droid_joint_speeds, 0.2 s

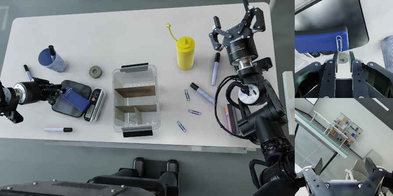R joints 34 -27 39 49 22 27 17, 586 -313 266, 97 22 6, 13 -77 62, 87. L joints -56 55 2 -88 -78 24 6, 378 287 100, 37 -28 -89, 61 79 0, 23. Camera 161 -193 851, 24 17 -95, 7 -98 -16

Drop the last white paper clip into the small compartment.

[0.00, 0.00, 0.00, 0.00, 0.00, 0.00, 0.00, 0.00, -0.01, 0.01, 0.01, -0.01, 0.00, -0.01, 0.00, 0.72]
